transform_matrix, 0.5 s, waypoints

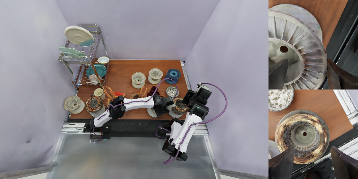R 139 -385 248, 61 -35 -71, -50 -87 0, 57. L 125 -192 86, 15 -34 -93, -94 -33 -3, 57. Camera -182 5 961, 50 0 -86, 1 -100 1
right matrix: 0.619 -0.497 0.608 0.139 -0.354 -0.868 -0.348 -0.385 0.701 0.000 -0.713 0.248; gripper: 0.057
left matrix: 0.294 -0.944 0.152 0.125 -0.880 -0.329 -0.342 -0.192 0.373 -0.033 -0.927 0.086; gripper: 0.057

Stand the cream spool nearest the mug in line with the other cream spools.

left matrix: 0.293 -0.946 0.142 0.121 -0.855 -0.325 -0.403 -0.201 0.427 -0.003 -0.904 0.114; gripper: 0.058
